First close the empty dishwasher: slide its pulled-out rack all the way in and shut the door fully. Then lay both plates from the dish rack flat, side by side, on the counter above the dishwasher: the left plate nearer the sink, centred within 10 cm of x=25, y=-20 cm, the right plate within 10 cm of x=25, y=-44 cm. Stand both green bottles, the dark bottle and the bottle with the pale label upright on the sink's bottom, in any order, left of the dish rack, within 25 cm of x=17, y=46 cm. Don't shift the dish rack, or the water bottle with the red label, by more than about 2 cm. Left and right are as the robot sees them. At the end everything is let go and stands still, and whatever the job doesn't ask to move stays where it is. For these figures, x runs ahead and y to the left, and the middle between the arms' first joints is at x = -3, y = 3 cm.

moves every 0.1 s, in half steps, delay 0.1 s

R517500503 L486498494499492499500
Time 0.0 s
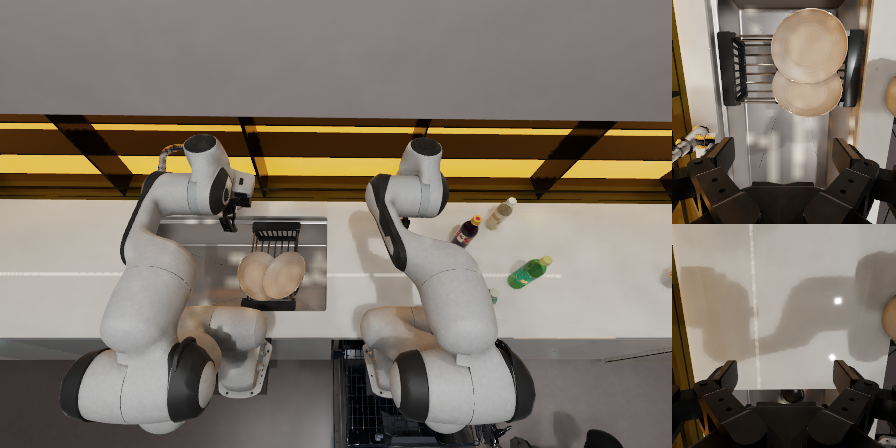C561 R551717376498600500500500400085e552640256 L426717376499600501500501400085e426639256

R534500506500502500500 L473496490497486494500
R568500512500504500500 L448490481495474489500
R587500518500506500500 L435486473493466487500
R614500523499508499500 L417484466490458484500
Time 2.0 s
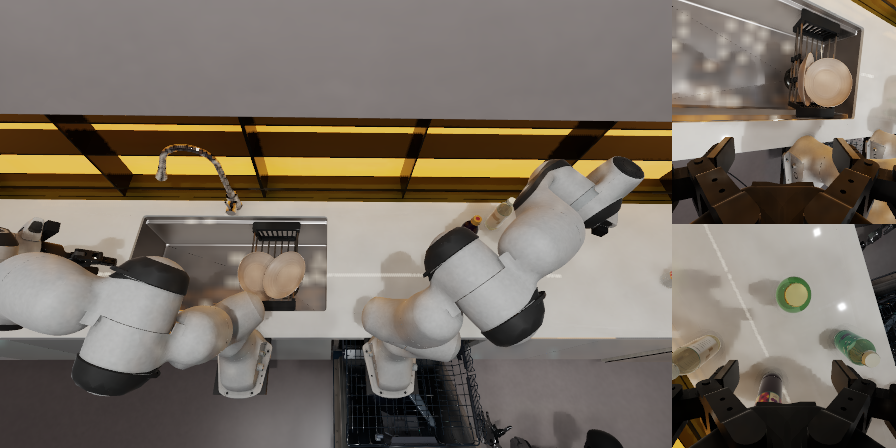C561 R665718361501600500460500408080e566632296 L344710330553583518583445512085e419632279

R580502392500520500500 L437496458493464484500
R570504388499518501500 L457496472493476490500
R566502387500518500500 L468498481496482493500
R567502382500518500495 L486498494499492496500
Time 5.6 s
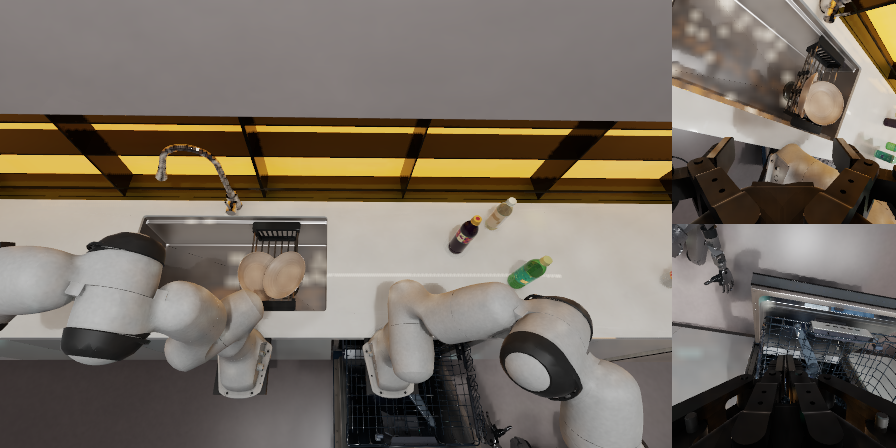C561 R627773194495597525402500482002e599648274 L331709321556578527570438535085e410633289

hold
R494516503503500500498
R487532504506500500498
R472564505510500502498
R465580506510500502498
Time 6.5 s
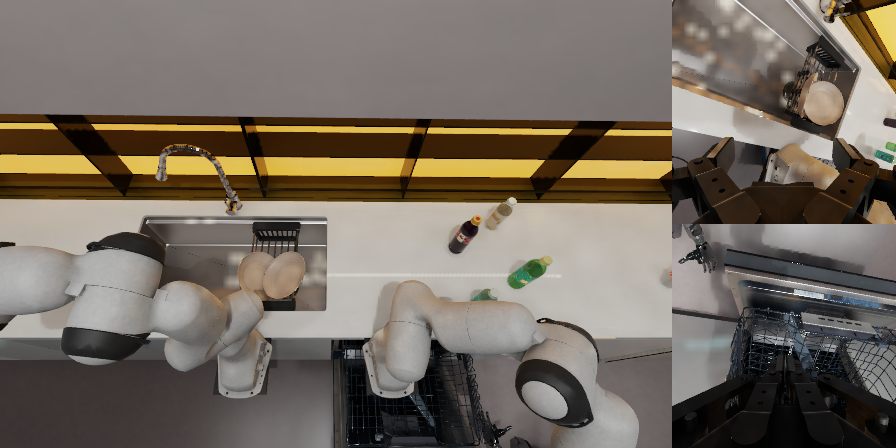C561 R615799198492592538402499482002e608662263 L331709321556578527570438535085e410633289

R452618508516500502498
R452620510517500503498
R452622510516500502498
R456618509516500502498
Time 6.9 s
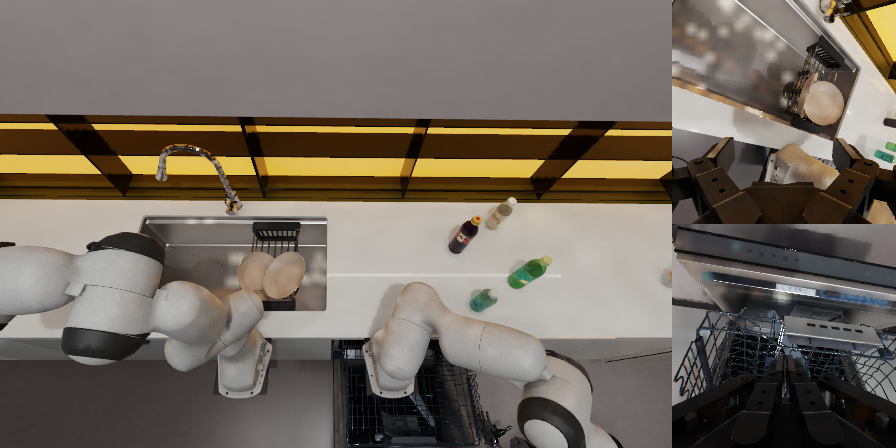C561 R603824201490586549402499482002e612680250 L331709321556578527570438535085e410633289

R466604511514500500498
R474592511513500502498
R488578511511500500498
R494574514513498502498
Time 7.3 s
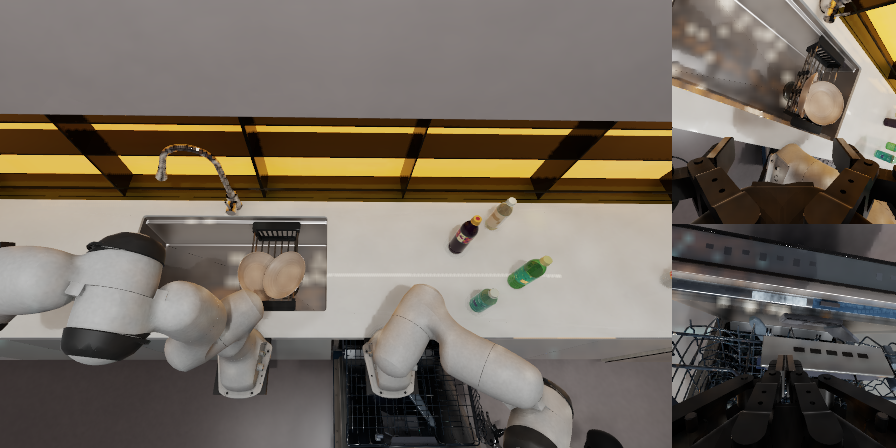C561 R596845205490581558402500482002e612698239 L331709321556578527570438535085e410633289

R498562518511498503498
R495550521508500503498
R500522525504500501498
R501508527504500501498
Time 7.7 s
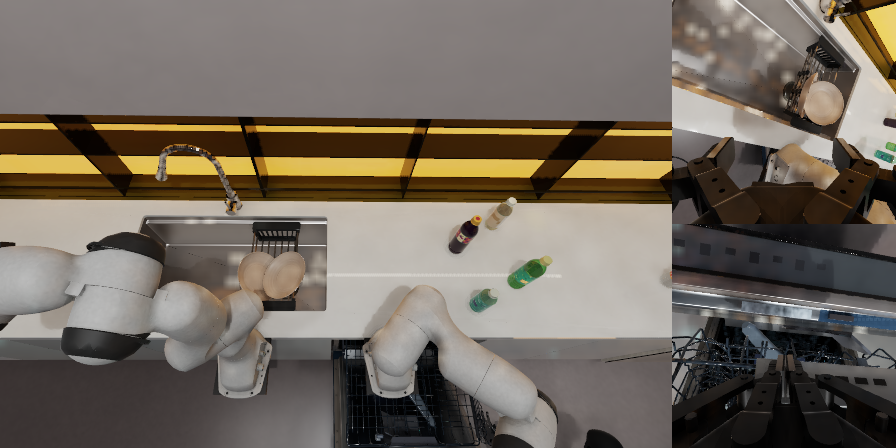C561 R595857209488576564402500482002e610710236 L331709321556578527570438535085e410633289

R500502528504498501498
R499500531
R498498541504498501498
R498496549506498503498
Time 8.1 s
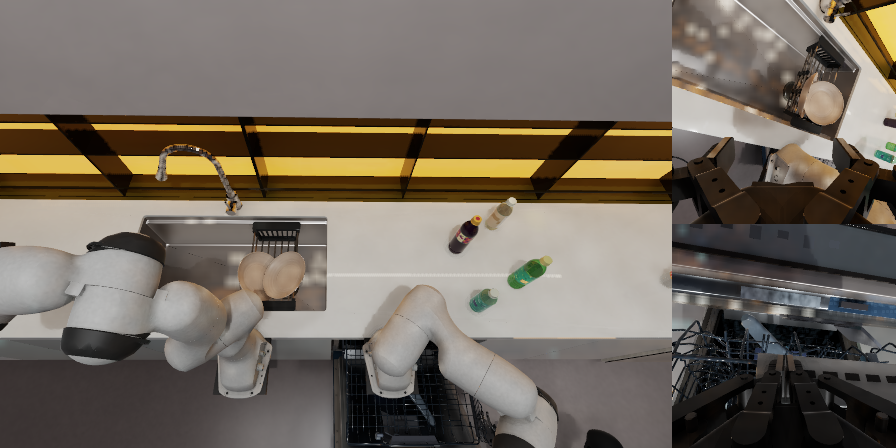C561 R595858215488574566402500481002e611710237 L331709321556578527570438535085e410633289

R497498572508498503498
R498498588510498502498
R500498600510498502498
R498496602511498503498
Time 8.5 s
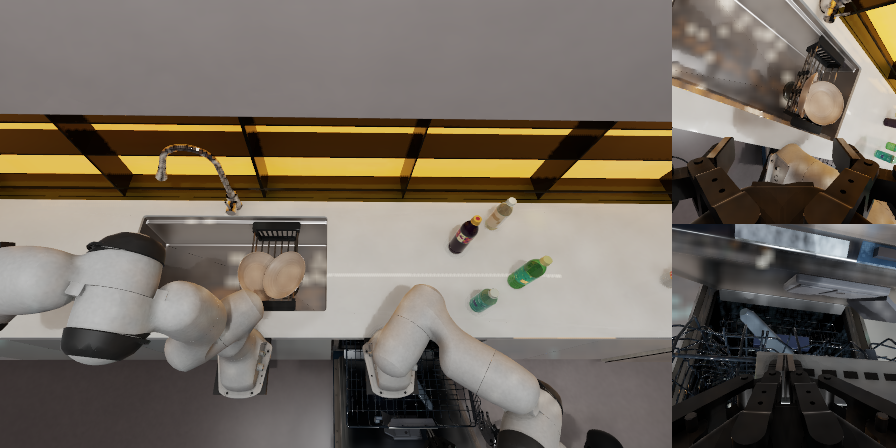C561 R595858231486569571402500481002e614708240 L331709321556578527570438535085e410633289

R498496596511498503498
R497498595510498502498
R498498596510498502498
R497498598510498502498
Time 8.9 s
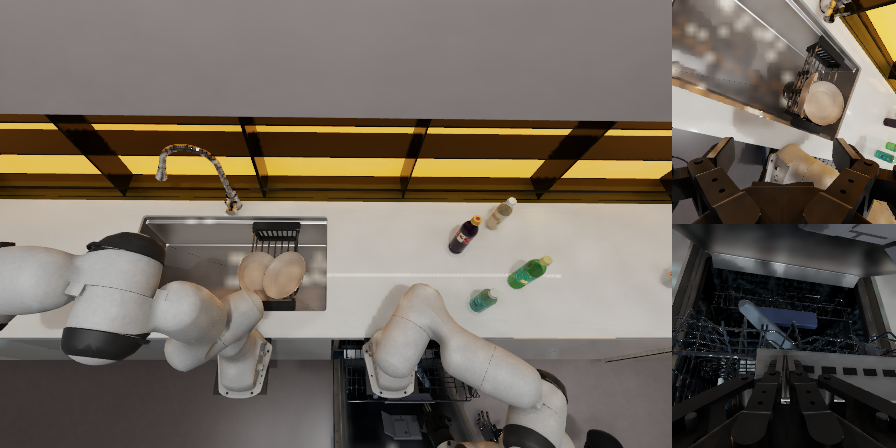C561 R595857252484562577402500480002e617707244 L331709321556578527570438535085e410633289

R498498599511498503498
R497500598510498502498
R497500595508498503498
R497502598508500503498
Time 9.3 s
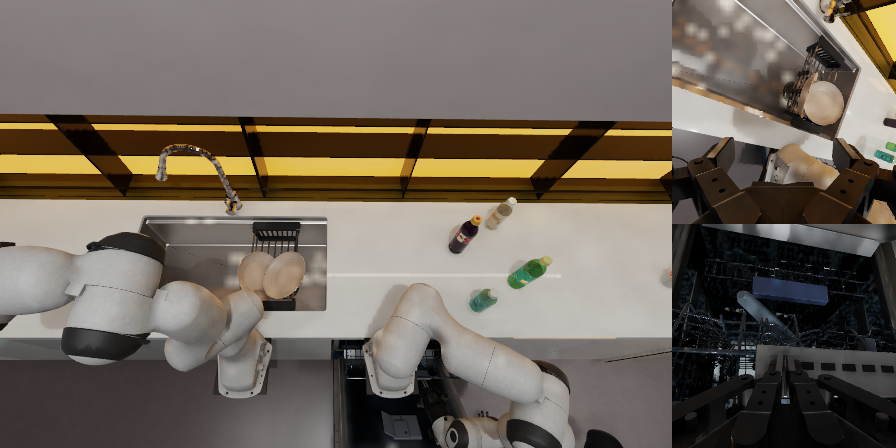C561 R595857272482555582402501479002e620707248 L331709321556578527570438535085e410633289

R497500598510500504498
R497500598511500503498
R498500596510498502498
R497502595510498502498
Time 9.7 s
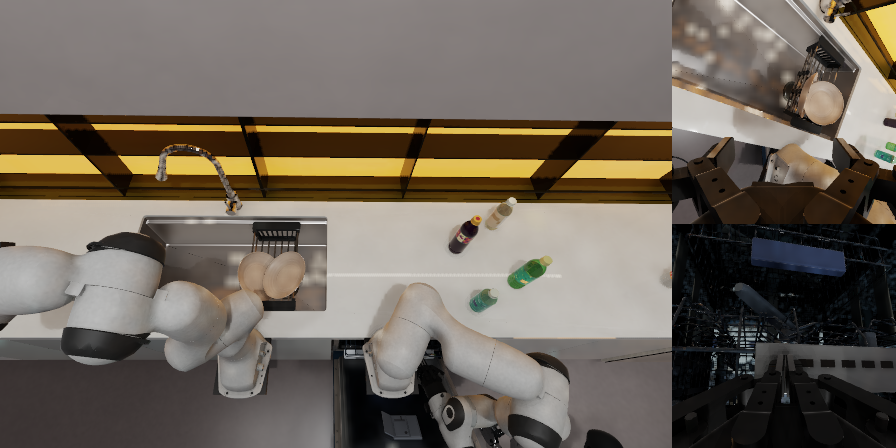C561 R594856293481547586402500479002e623710253 L331709321556578527570438535085e410633289

R497502595508498503498
R496502593508500503498
R496502571506500503498
R496502551504500501498
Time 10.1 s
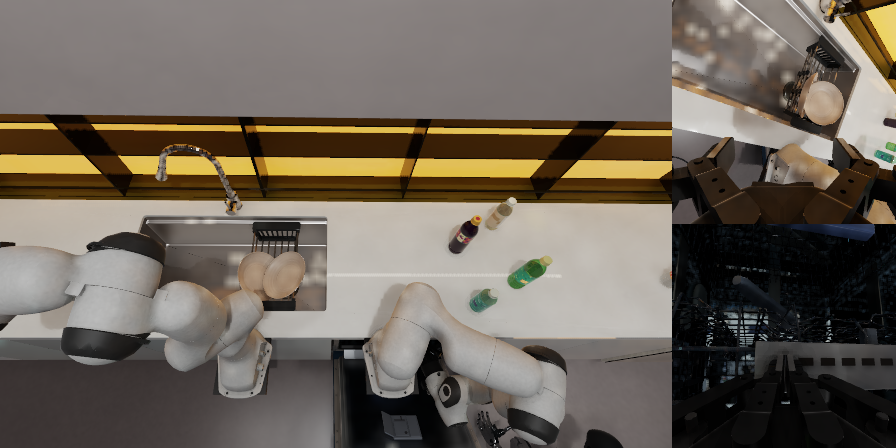C561 R594856313480540589402500478002e625713257 L331709321556578527570438535085e410633289

R498502518
R500502503
R499502496
hold
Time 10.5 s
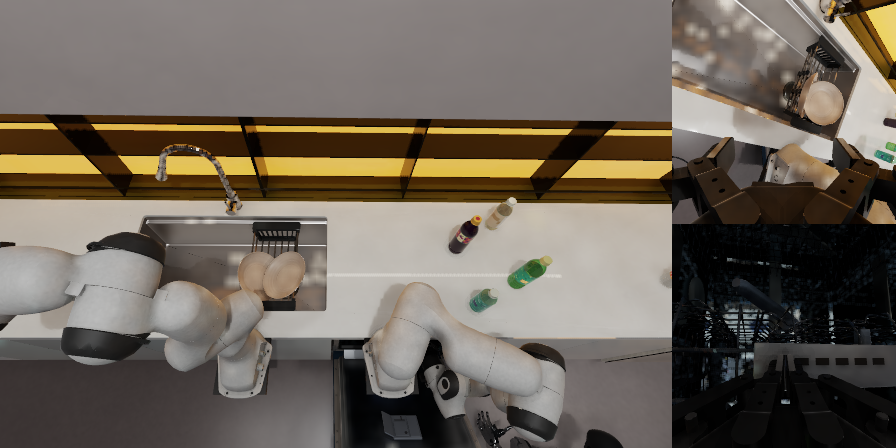C561 R594856317480539590402500479002e626715258 L331709321556578527570438535085e410633289

R499500504
R498500510
R497502511
R497502511
R498502513
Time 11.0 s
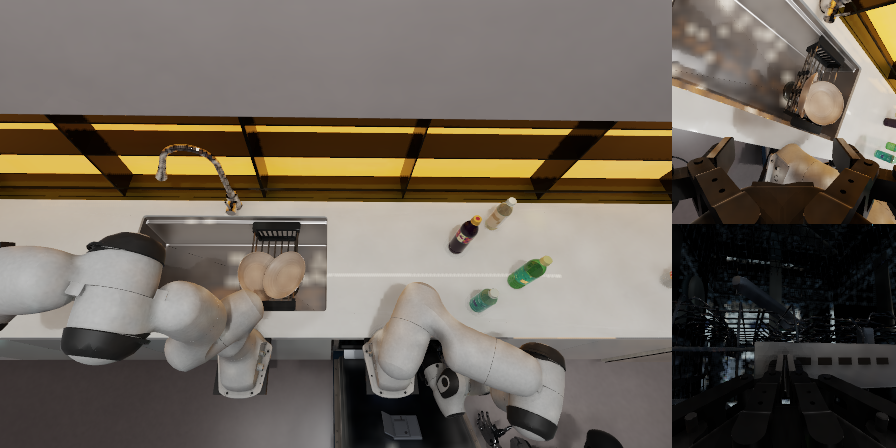C561 R594856319480539590402500479002e626715258 L331709321556578527570438535085e410633289

R498502510
R497502511
R498502513
R497502514
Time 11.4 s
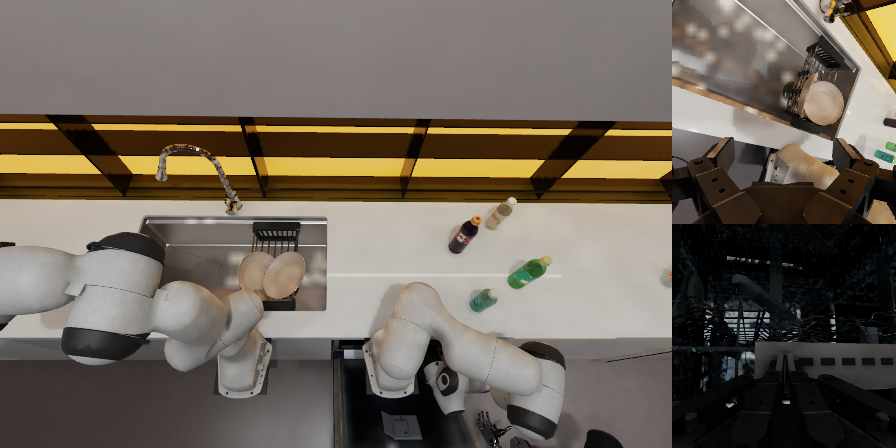C561 R594856320480539590402500479002e626715259 L331709321556578527570438535085e410633289

R500500500
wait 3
R500500480497500500498
R499498459
R500498422493502498498
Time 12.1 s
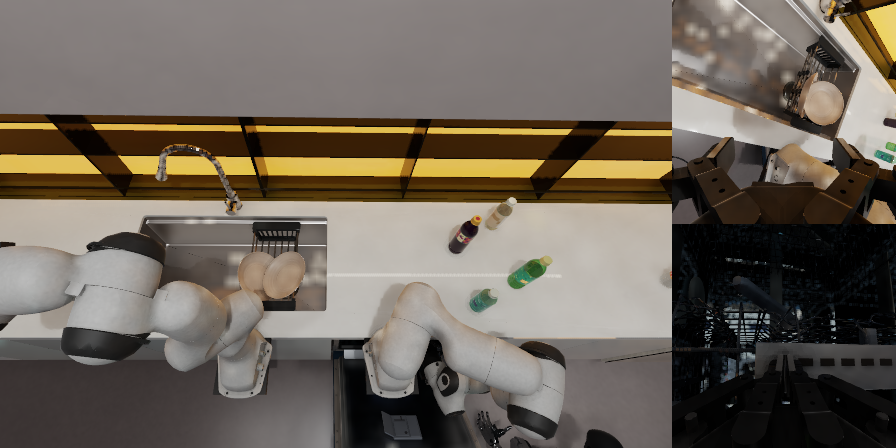C561 R594857318481540589402500479002e626714258 L331709321556578527570438535085e410633289

R500496402493502498498
R499494378489502497498
R499494367489502497498
R501494363487504498498
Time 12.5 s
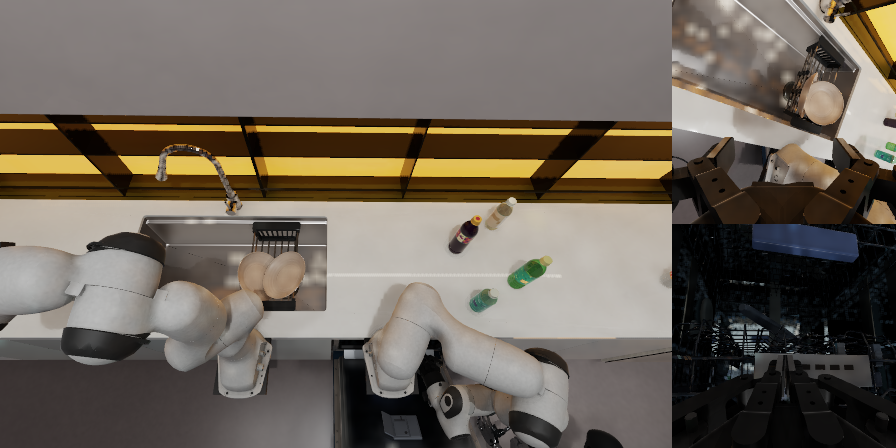C561 R595856297482547586402500480002e623710254 L331709321556578527570438535085e410633289

R501496366490502498498
R500500364484502498498
R501504366482502498498
R499504367479504495498
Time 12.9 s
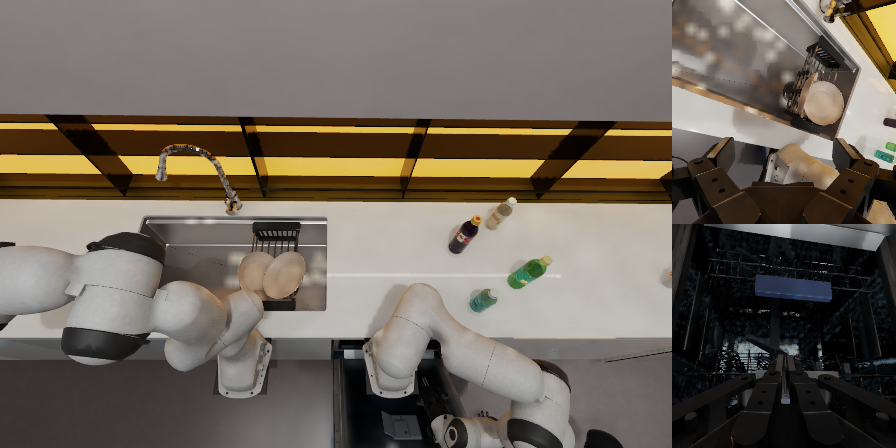C561 R595856268485557581402500482002e619706248 L331709321556578527570438535085e410633289

R499506367480504497498
R498508363477504497498
R501508363479502498498
R501508366479502498498
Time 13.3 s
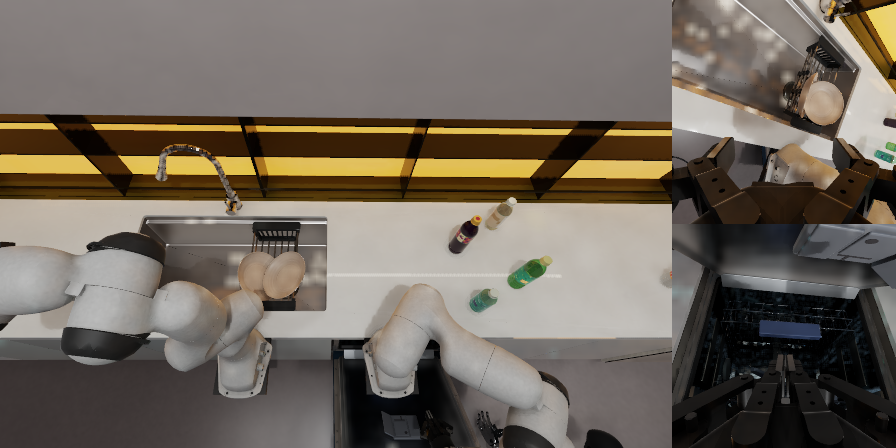C561 R596857239489570571401500485002e615705242 L331709321556578527570438535085e410633289

R499510367479502498498
R497514364480502497498
R497518364480502497498
R499534376483504497498
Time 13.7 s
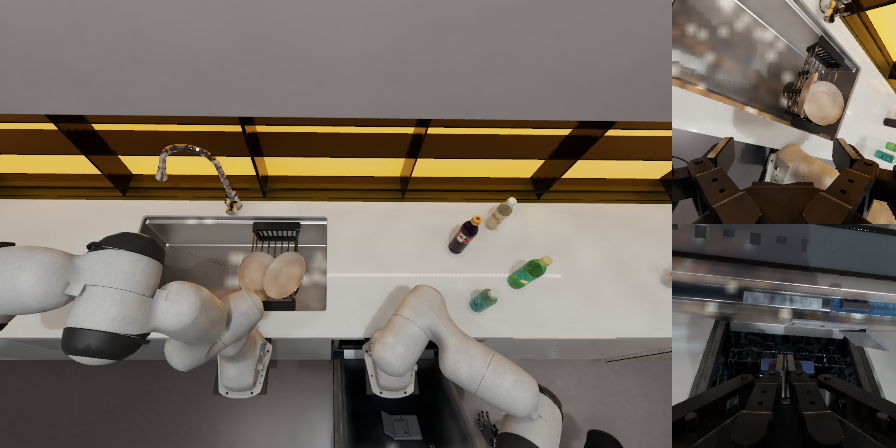C561 R596859211492580559401500487002e611708237 L331709321556578527570438535085e410633289

R501546388484504498498
R497568414489502500498
R498580426493502501498
R498582458
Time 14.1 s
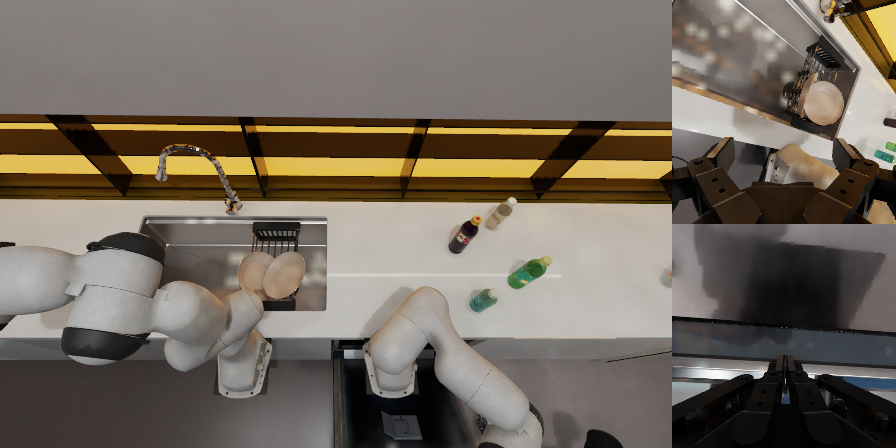C561 R596869190494586551401500489002e604720231 L331709321556578527570438535085e410633289

R500574477499502499498
R500560503
R500554514
R500548523e479526495
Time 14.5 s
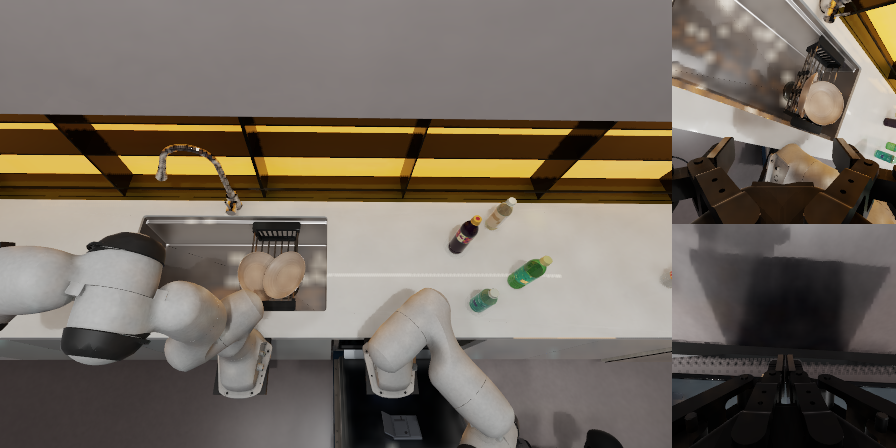C561 R596884187495586550400500490002e598735229 L331709321556578527570438535085e410633289

R498544524e479522493
R497522511
R497506500
R501498496
